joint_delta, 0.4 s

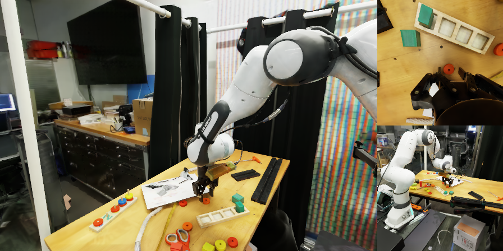R joints 1 37 -7 -112 7 148 -6, 606 -66 26, -2 -1 -100, 9 100 -1, 55. Camera 118 473 539, 72 -65 -24, -68 -73 -3

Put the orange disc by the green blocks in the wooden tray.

R491512508499514523494501
